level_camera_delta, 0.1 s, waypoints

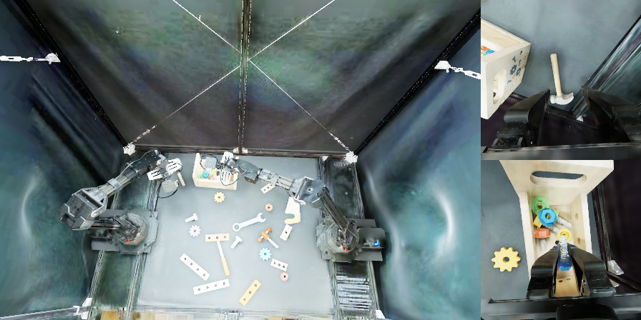R -88 1169 511, -48 84 27, 16 -22 96, 10. L -309 1143 477, 6 99 9, -91 9 -40, 52. Camera 1246, 1 90 44, 100 -2 0

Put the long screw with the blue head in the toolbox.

R496507503501500501490 L497504499497499500500
